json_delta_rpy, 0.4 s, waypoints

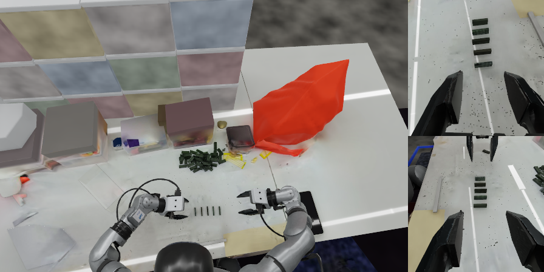R 250 -164 95, -2 88 -47, 100 2 -2, 49. L 253 35 53, -1 -76 -65, -100 6 -5, 49. Camera 57 -29 1046, 45 -2 -90, -5 -100 -1

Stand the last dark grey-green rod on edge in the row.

{"right": {"position": {"x": 0.0, "y": 0.1, "z": -0.1}, "grip": 0.63}, "left": {"position": {"x": 8.4, "y": 53.8, "z": 5.8}, "rotation": {"roll": 33.6, "pitch": -6.7, "yaw": -13.8}, "grip": 0.62}}
